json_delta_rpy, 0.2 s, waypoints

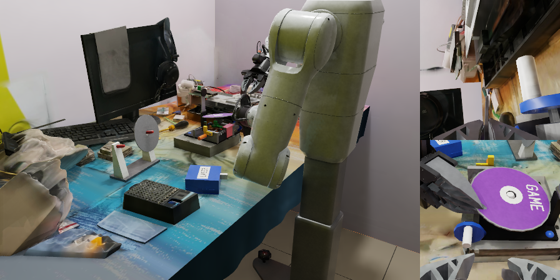R 385 -234 167, 5 83 -56, 100 -6 0, 25. L 371 -110 109, 83 -51 -22, -19 12 -97, 2. Camera -335 999 522, 55 -75 -36, -81 -59 -1

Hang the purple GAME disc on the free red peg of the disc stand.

{"right": {"position": {"x": -0.2, "y": -0.1, "z": -0.1}, "rotation": {"roll": 0.0, "pitch": 0.1, "yaw": 0.0}, "grip": 0.34}, "left": {"rotation": {"roll": -0.1, "pitch": 0.0, "yaw": 0.0}, "grip": 0.00}}
